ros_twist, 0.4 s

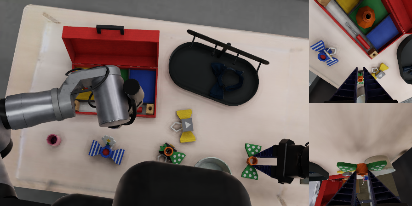R 216 -283 72, -4 61 -79, -100 3 7, 27. L 297 104 147, 6 -5 -100, 82 -57 8, 15. Camera 137 10 1222, 18 2 -98, 14 -99 0

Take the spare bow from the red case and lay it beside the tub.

right_twist: {linear: {x: -0.014, y: -0.010, z: -0.016}, angular: {x: -0.03, y: -0.06, z: 0.03}}
right_gripper: {position: 0.000}
left_twist: {linear: {x: 0.008, y: 0.003, z: -0.003}, angular: {x: 0.07, y: 0.00, z: -0.13}}
left_gripper: {position: 0.014}
